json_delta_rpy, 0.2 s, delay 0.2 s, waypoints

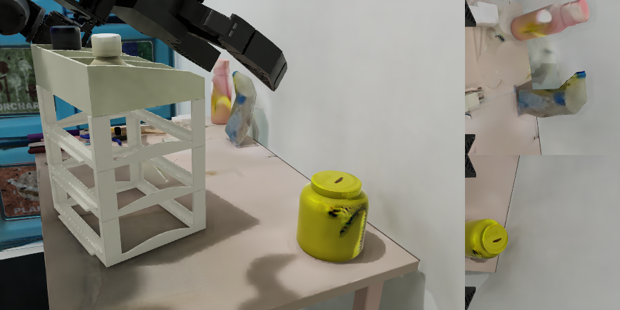R 381 -337 277, 78 23 -58, 27 -96 -1, 108. L 380 244 136, 81 -9 -57, -14 -99 -3, 108. Camera 177 -774 374, 36 86 -37, 93 -37 2

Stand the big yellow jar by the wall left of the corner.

{"right": {"position": {"x": 22.3, "y": 1.8, "z": -30.0}}}
